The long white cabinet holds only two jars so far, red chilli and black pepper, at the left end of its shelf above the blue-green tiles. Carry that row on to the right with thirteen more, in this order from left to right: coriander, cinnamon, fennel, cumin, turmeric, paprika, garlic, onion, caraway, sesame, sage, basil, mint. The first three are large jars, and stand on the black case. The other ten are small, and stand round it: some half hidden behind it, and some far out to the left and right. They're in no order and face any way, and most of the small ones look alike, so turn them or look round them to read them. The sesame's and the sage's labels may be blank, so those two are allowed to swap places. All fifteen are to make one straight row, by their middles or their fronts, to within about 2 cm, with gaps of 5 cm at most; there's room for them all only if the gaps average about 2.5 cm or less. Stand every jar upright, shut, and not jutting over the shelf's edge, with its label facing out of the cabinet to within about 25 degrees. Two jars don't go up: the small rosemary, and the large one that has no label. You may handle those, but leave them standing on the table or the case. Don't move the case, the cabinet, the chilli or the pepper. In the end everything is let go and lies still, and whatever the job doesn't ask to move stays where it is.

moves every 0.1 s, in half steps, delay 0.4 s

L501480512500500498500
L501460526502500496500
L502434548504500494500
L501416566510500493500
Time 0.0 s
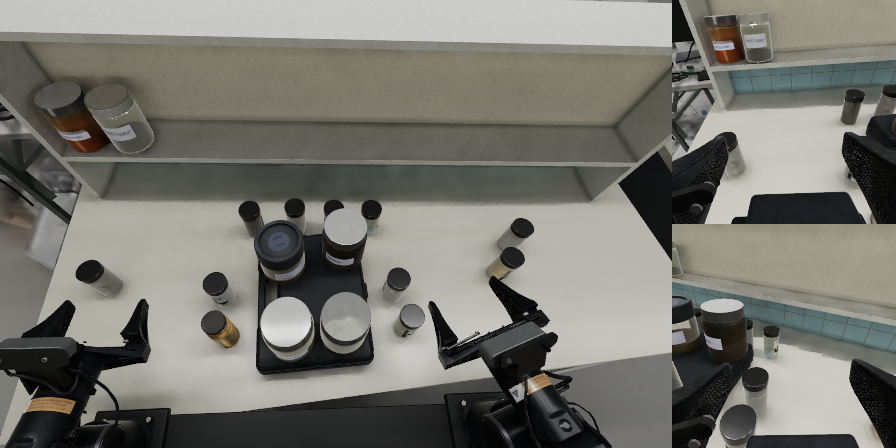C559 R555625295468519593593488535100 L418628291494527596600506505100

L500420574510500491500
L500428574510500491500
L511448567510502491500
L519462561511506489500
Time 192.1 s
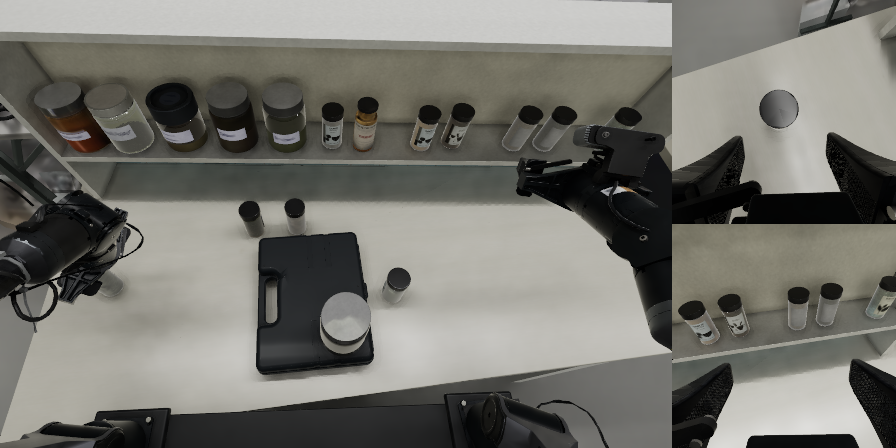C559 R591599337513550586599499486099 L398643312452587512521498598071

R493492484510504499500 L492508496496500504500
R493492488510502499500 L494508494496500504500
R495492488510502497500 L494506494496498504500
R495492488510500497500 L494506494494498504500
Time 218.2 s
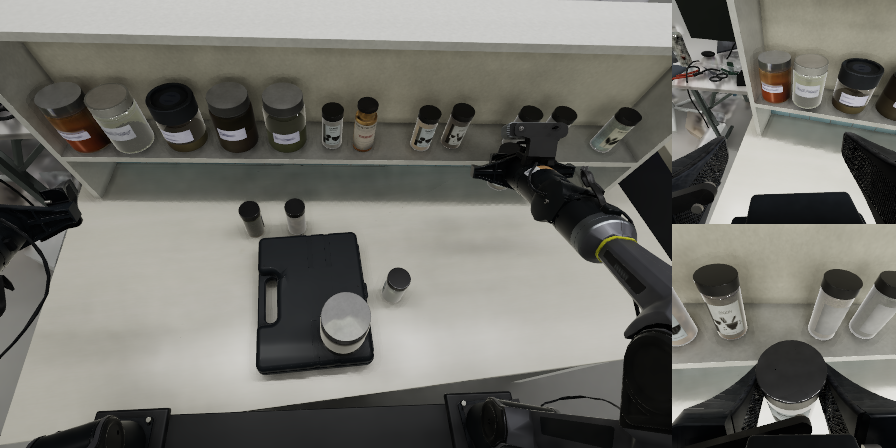C559 R589619361513553584599488492042 L398597319473540588596501529099

R572494504496488506490
R572494504498486508490
R572496502502484508490
R570498502504482508490
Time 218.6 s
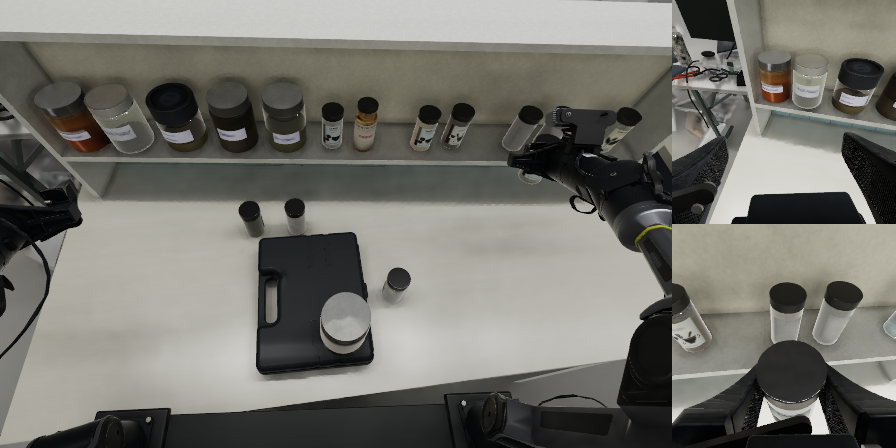C559 R602615362513555583599491491042 L398597319473540588596501529099

R568500503506480508490
R568500505508478508490
R566502511510478508490
R563504517512478509490
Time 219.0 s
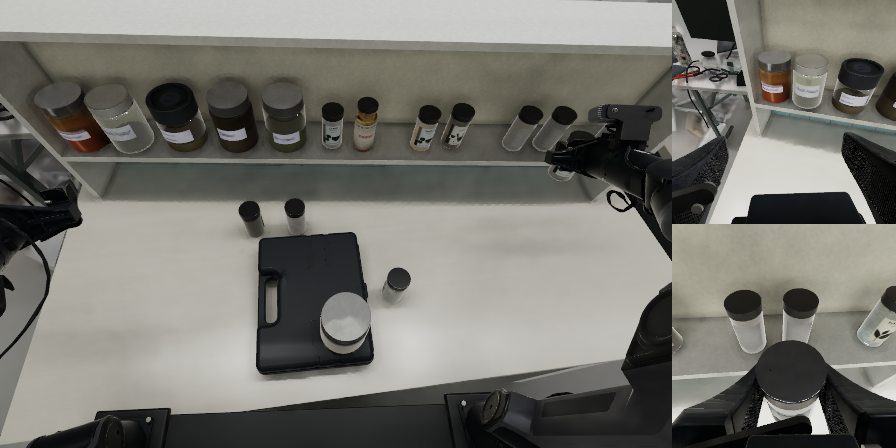C559 R618612362508555583600494495042 L398597319473540588596501529099

R544506534510480508490
R530510550508484506490
R511512565504488506490
R494512576502490506490
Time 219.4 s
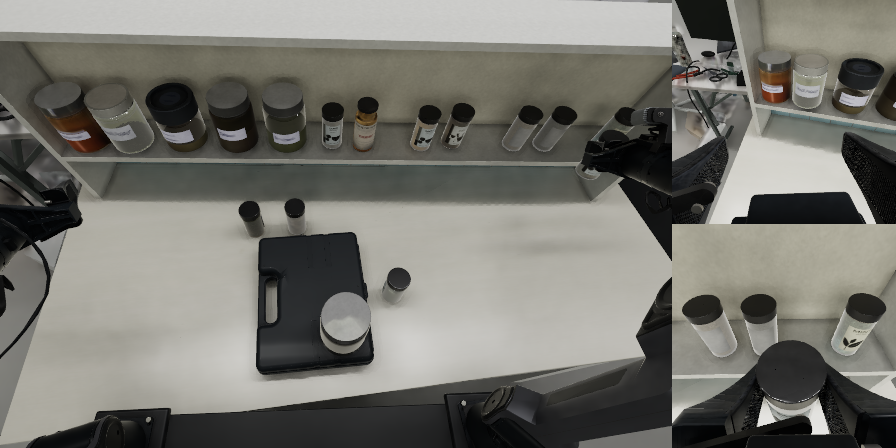C559 R632612363501551586600496501042 L398597319473540588596501529099

R483510557502492506490
R479512551500492504490
R486512547500494504490
R489512550
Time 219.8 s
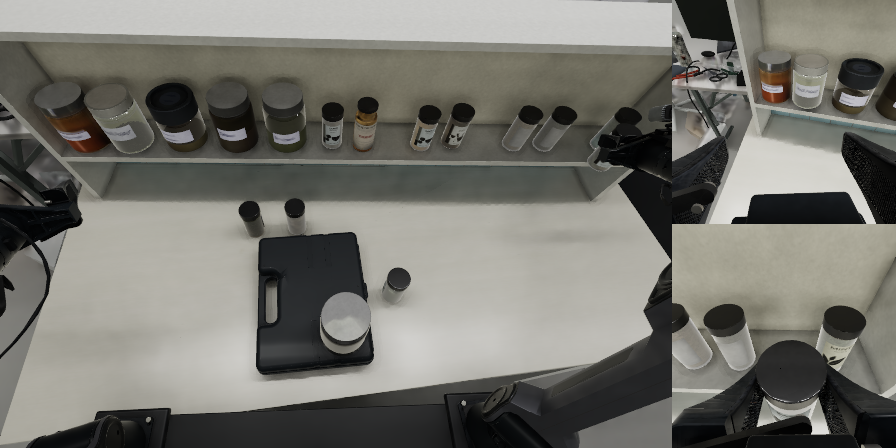C559 R641614371497547588600497505042 L398597319473540588596501529099

R490512538
R490514530
R493516524
R493516524
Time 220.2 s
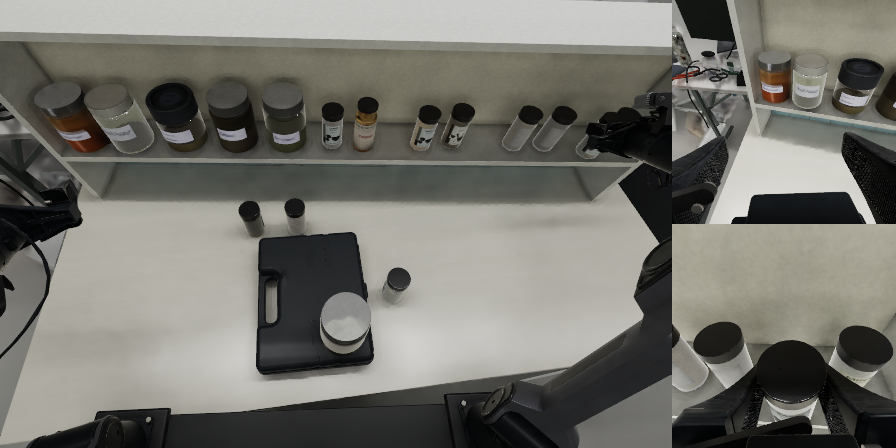C559 R639615379494547588600498508042 L398597319473540588596501529099

R493516522
R493514520
R493514520
R493512520
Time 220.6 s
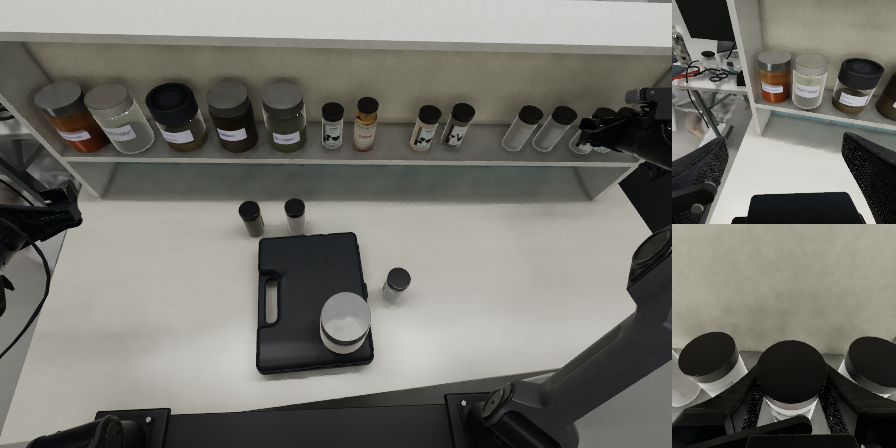C559 R638617384493547588600499509042 L398597319473540588596501529099

R491512516
R491508512
R492506506
R494504504
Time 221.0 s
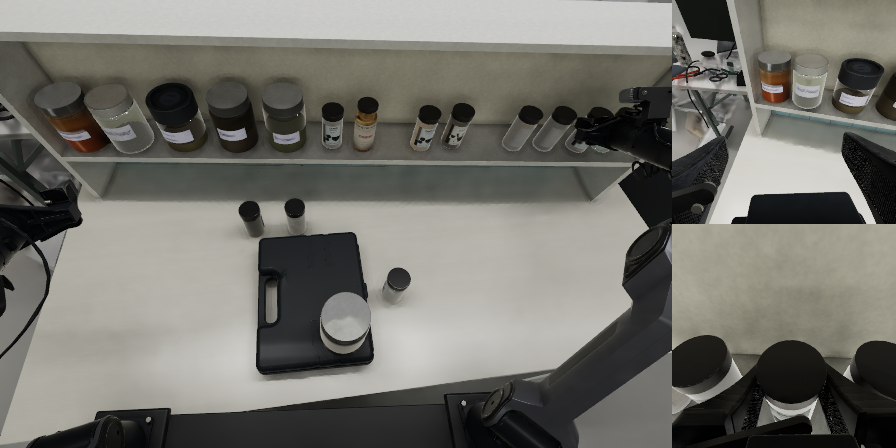C559 R639619387493547588600499509042 L398597319473540588596501529099

R492504504
R492504504
R494502504
R494502502
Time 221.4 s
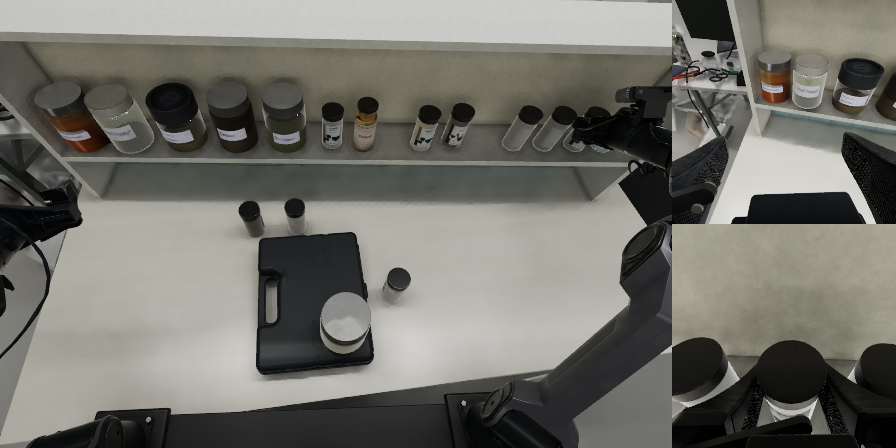C559 R638620388493547588600499509042 L398597319473540588596501529099

R494502502
R494502500
R496502500
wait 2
R500500500502500500518
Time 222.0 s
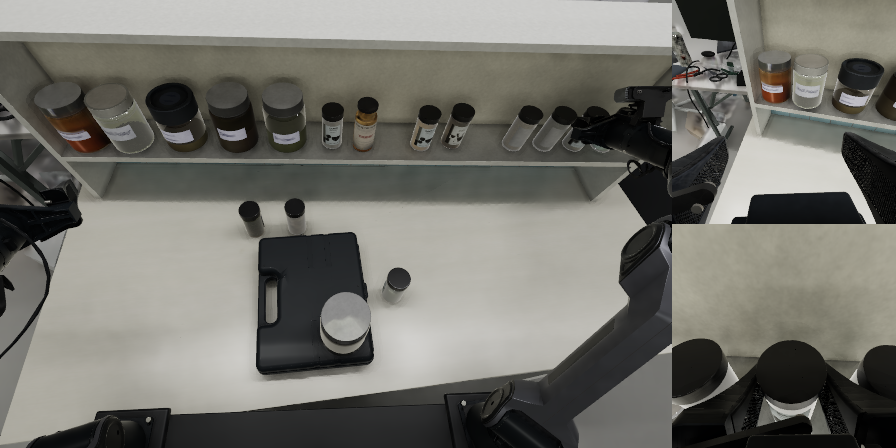C559 R638620389493547588600499509042 L398597319473540588596501529099

R500500500502500500518
R500500500500500500516
hold
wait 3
R503494478 L516514509492504496471
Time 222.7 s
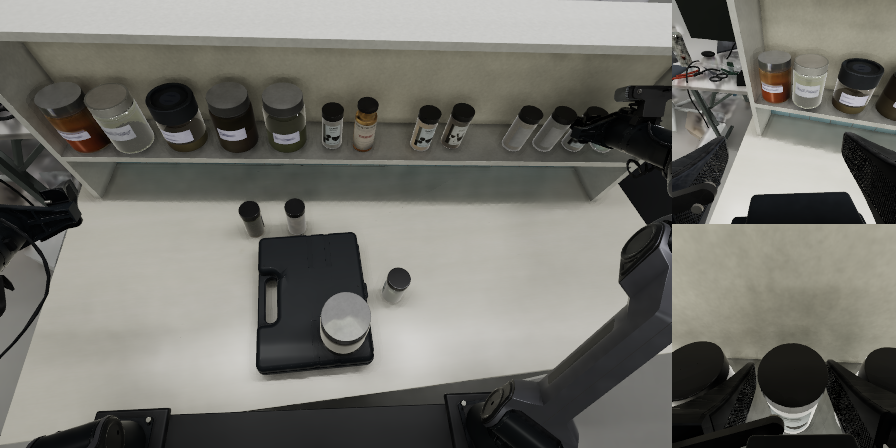C559 R638619389492546588600500509058 L398597319473540588596501529099

R506486460 L531526516484508491471
R505472438 L549542523477510487484
R510460426 L559550527473510485500
R506452420 L563556529471508484500
R500452422500502500500 L563556529469506486500
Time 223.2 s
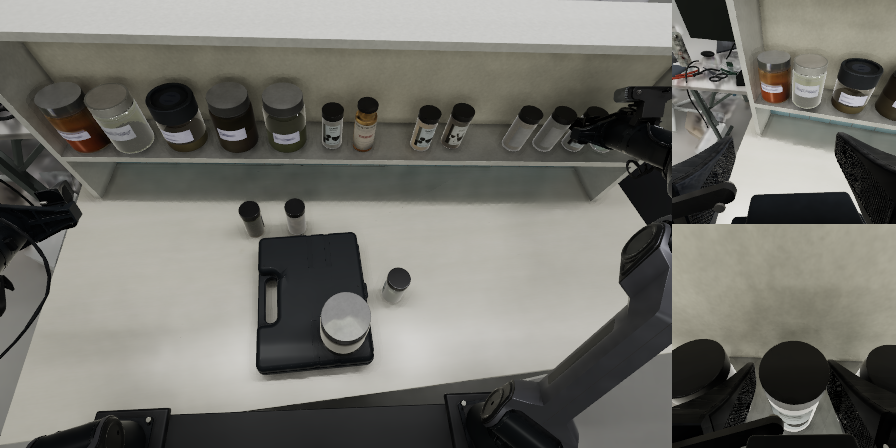C559 R637620388492547588600500509058 L399598319474540588596501528079

R480458429498506500500 L563554527471504488500
R461462434496510500500 L563554525471502488500
R449468441494514500540 L563550523472498491500
R443472449492518500540 L565550523474498493500
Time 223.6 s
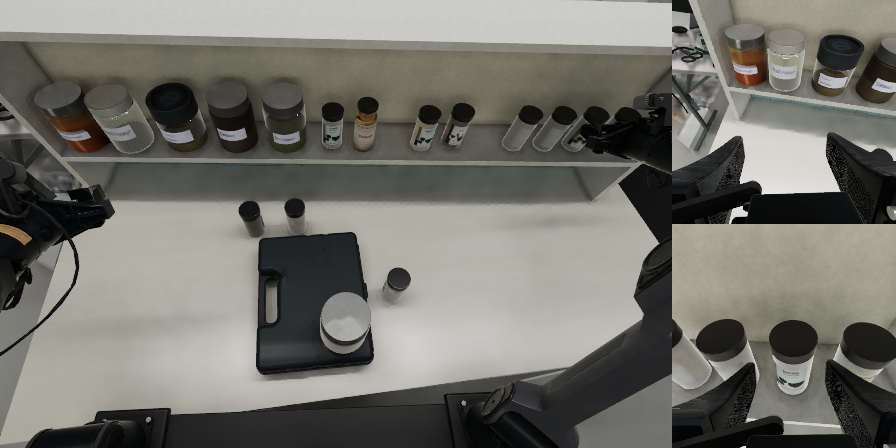C559 R638615378492548588600500509058 L408603323482551584597497522071

R442474453494520500528 L565550521476496495500
R442476453494520498509 L563550519476494497500
R442478451496518498500 L563548519478494497500
R444480451498518498500 L563548517478492499500
